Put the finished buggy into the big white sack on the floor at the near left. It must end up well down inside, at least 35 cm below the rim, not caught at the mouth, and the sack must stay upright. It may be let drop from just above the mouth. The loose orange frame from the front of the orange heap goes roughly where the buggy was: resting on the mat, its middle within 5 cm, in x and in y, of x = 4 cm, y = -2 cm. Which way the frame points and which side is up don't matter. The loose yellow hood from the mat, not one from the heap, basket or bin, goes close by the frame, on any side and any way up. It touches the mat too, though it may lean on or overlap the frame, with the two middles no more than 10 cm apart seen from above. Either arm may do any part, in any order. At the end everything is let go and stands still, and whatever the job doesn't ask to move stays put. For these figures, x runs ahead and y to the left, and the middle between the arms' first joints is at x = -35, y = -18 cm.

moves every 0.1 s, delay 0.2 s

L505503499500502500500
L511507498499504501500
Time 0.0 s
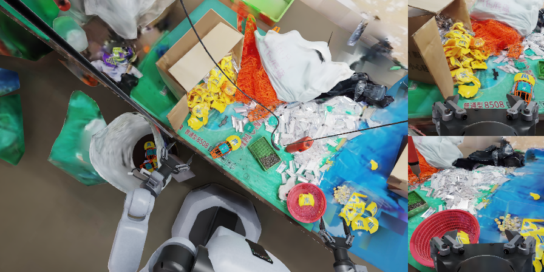C584 R630780197510560579599502486090e570735066 L479778269549560563579500439090e423730131

L520512496498508502500e480494518
L526515495498511502500e475493525
L535522492497514502500
L540527490496516503500
L542526491496516503500
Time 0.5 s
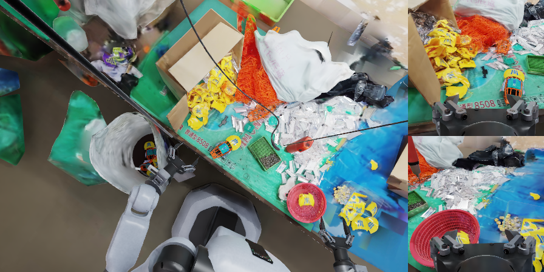C584 R630780197510560579599502486090e570735066 L488783267554563556571501430090e416729138

L540524491496516502500e477502551
L533520493497513502500e481499547
L525517495498510502500
L518512496499507501500
L511508498499505501500
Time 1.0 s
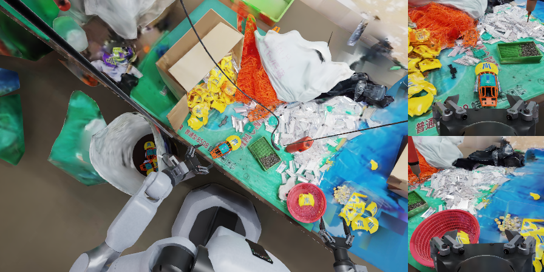C584 R630780197510560579599502486090e570735066 L506794263563568537551499414090e406730159

L505504498e495496513
L502501500e495495507
hold
hold
hold
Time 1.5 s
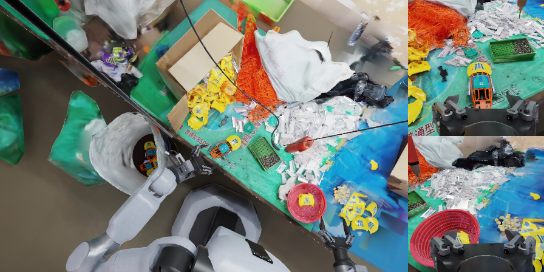C584 R630780197510560579599502486090e570735066 L511796262565569532546498411090e404731167

hold
L504504502
L508508504
L513514507
L517517509e503511523
L519519511e504513526
L521520510
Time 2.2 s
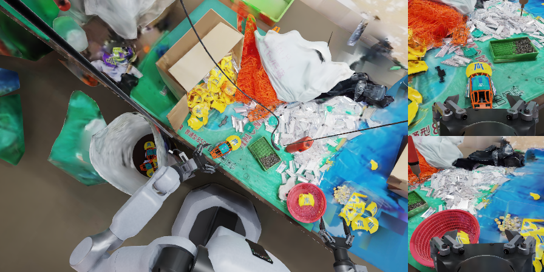C584 R630780197510560579599502486090e570735066 L514800264564569532546498411090e405734170

L518518509
L515515508
L510510506e503505513
L507506504e499499512
L503502501
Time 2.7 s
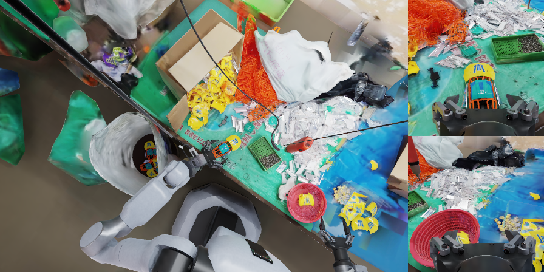C584 R630780197510560579599502486090e570735066 L523809269564569532546498411090e409741180

hold
hold
hold
L501500501500500500460
L501500501500500500460
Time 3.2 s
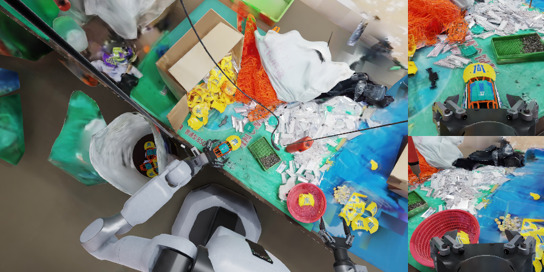C584 R630780197510560579599502486090e570735066 L524810269564570532546498411090e409741182

L501500501500500500460
L500501500500500500460
L500501500500500500460e496494506
L500501500500500500460e496494506
L500501499500500500460
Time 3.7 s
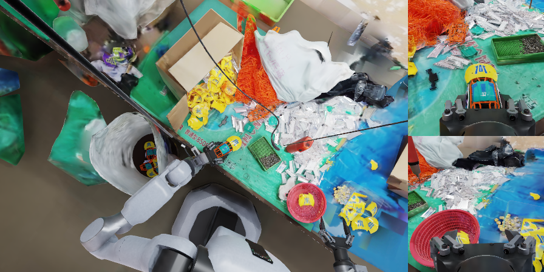C584 R630780197510560579599502486090e570735066 L524810269565569532546498411061e409741183

hold
hold
L499493500500499500490
L497486499500498500490
L495471498501496499490
L492462497501495499490e487479492
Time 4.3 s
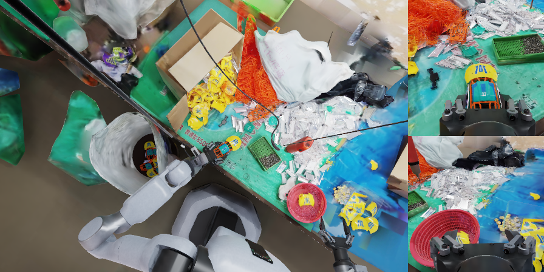C584 R630780197510560579599502486090e570735066 L523809269564569533547498412061e407738183

L478457494502493498490e479464482
L463457492502492499490
L448470488501492499490
L441479489502492499490
L434490488501491500490e501453437
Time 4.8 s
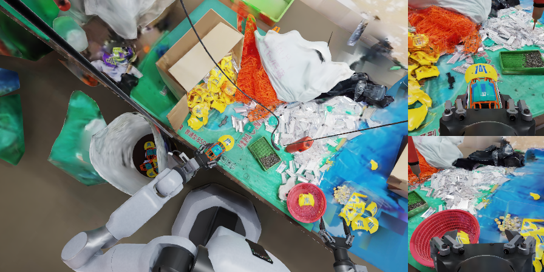C584 R630780197510560579599502486090e570735066 L512791267562567541557498418061e401725172

L433490489501491500490e508457440
L433492490501491500490
L431493492501491500490
L431495495500492500490
L430496497500493500490
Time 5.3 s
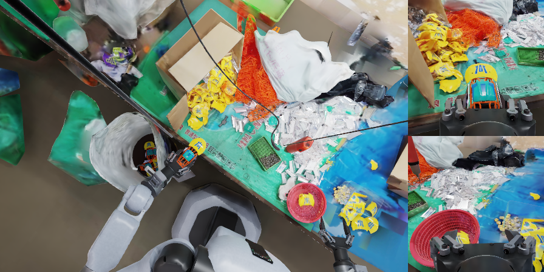C584 R630780197510560579599502486090e570735066 L478784261556564553569499428061e404705142

L430498500500493501490
L429500501500493501490
L430500503500493501490
L429502503500493501490
L434508503500494501490
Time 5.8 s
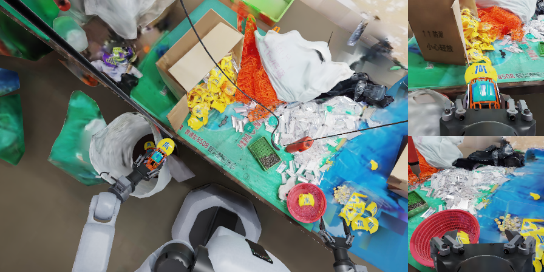C584 R630780197510560579599502486090e570735066 L449782260551563558576498435061e409698133

L437514503499494501490
L450516503499495500490e497514507
L460515503500496500490e498515507
L474512503
L482509501
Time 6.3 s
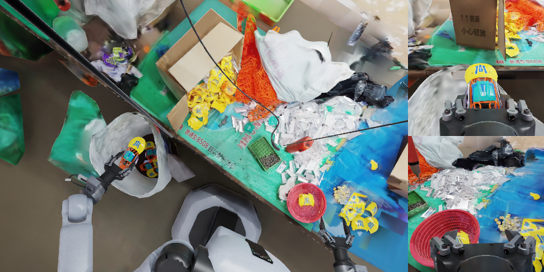C584 R630780197510560579599502486090e570735066 L418788262545564562582498443061e408700134

L492504501
L497502500
hold
hold
hold
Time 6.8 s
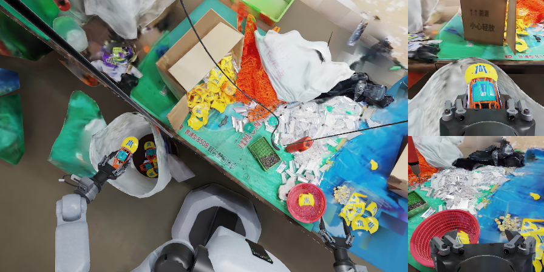C584 R630780197510560579599502486090e570735066 L414790262544564563582498443061e407702136

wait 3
L501499501500499500521
L502499501500499500521
L506496500500501500519
L508494499500501500506
L518488498500502500500
L528484497500504500500
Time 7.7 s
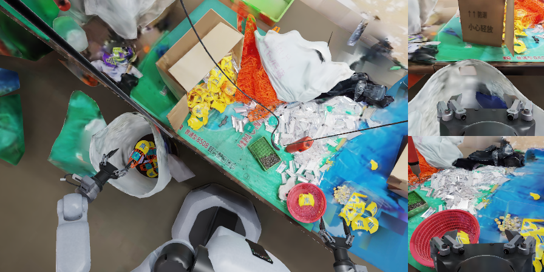C584 R630780197510560579599502486090e570735066 L416789262545564562582498443080e407702136

L544484497500506500500
L554488497500507500500
L564493496500508500500
L568497496500508500500
L571498497500509500500
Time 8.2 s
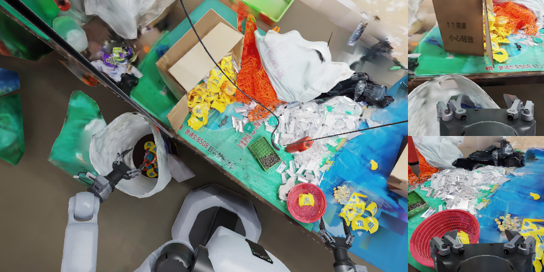C584 R630780197510560579599502486090e570735066 L435783262550564558577499436080e408699134

L571498499500509499500
L571499506500508499500e491518520
L570501510500508500500e488524529
L569500518501508500500
L567501522500507499500
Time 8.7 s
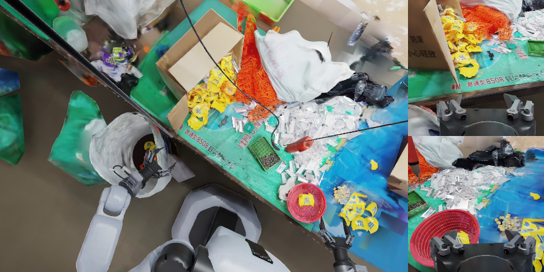C584 R630780197510560579599502486090e570735066 L471784263557565550566499425080e404705144

L564502527500507499500
L562503529500506500500
L560505532500506500500
L560506532500506500500
L557507534500506501500e506507591
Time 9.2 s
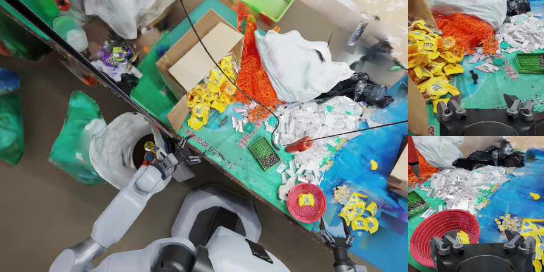C584 R630780197510560579599502486090e570735066 L499785275562565544559499419080e398717170

L558506534500506501500e515508587
L556507535500506502500
L557507534500505501500
L556506533500505500500
L553509530499504499500e542529544
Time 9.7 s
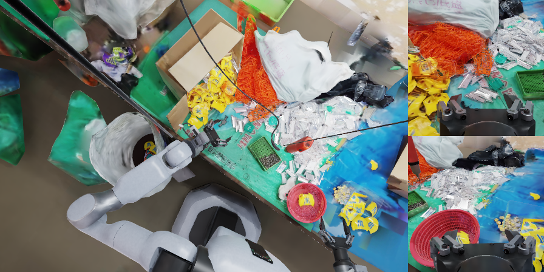C584 R630780197510560579599502486090e570735066 L528789292565566537551499414080e405728208

L541513525500503500500e533514537
L530517518500503501500
L519515510
L513511507
L506506503e503495509
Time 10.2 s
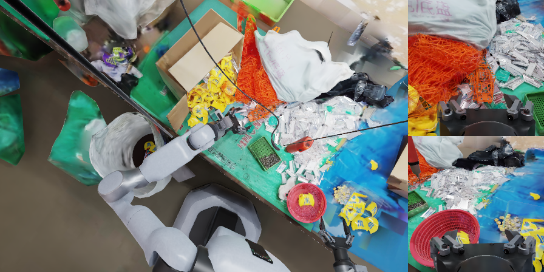C584 R630780197510560579599502486090e570735066 L548794304567567533545499411080e422741225

L503502500e499492508
hold
hold
hold
hold
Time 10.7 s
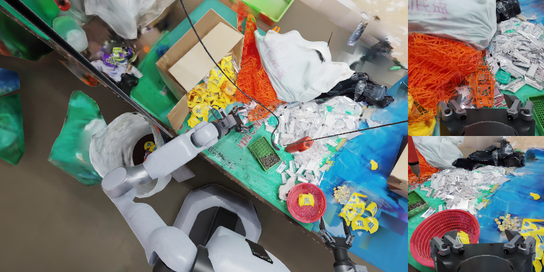C584 R630780197510560579599502486090e570735066 L551796305567567532544499410080e424741228

L504505502
L508508504
L514514507
L517517509e515502514
L519520509e517501517
L519521511
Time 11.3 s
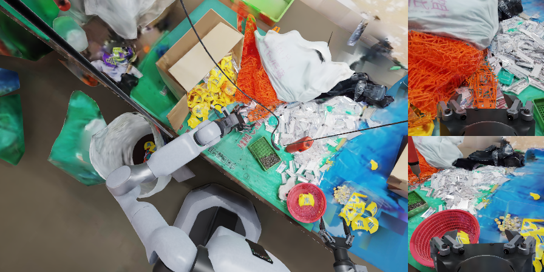C584 R630780197510560579599502486090e570735066 L555800307567566533545499411080e428743230

L518518508
L514515507
L509510505
L507507503e506496509
L504503501e502494508
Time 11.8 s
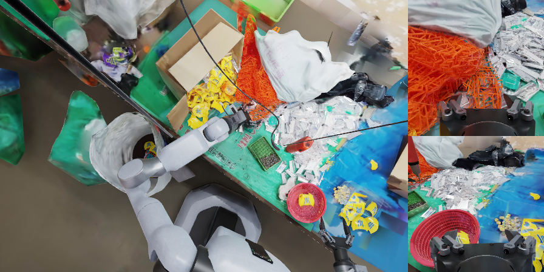C584 R630780197510560579599502486090e570735066 L562808312567567533545499411080e436745235

hold
hold
hold
hold
L500500500500501500460
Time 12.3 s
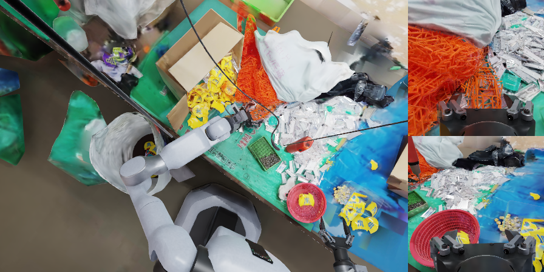C584 R630780197510560579599502486090e570735066 L564809312567567532544498410080e437744237

L500500500500501500460
L500501500500500500460
L501501500500500500460
L501501500500500500460e499494506
L501501499500500500460e499494505
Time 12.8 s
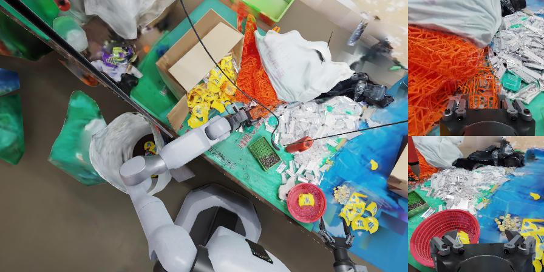C584 R630780197510560579599502486090e570735066 L564809312567567532544499410048e437744238

L500501499500501500460
hold
hold
L497496498500498501490
L494491497500497501490
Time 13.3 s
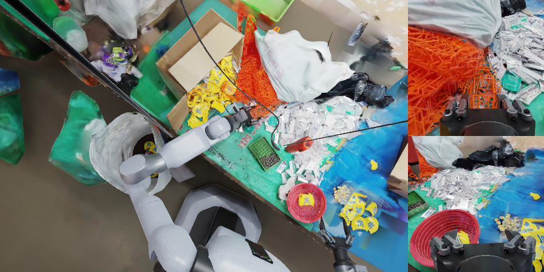C584 R630780197510560579599502486090e570735066 L564809312568566532544498410047e436742238

L491481493500494500490
L487476490500492499490
L482476477500489499490e476491487
L477479468499486499490e473490483
L475489454499487500490
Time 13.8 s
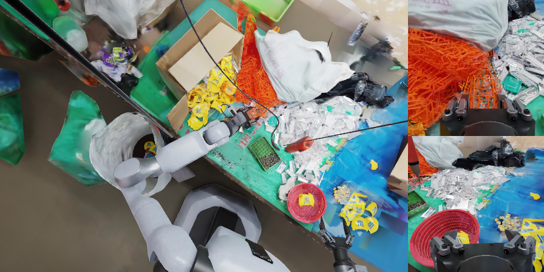C584 R630780197510560579599502486090e570735066 L558802311563567540554499416047e432741235

L474496449500487499490
L473501446499486499490
L472502446499486499490
L473502446499486499490
L471503447499486500490
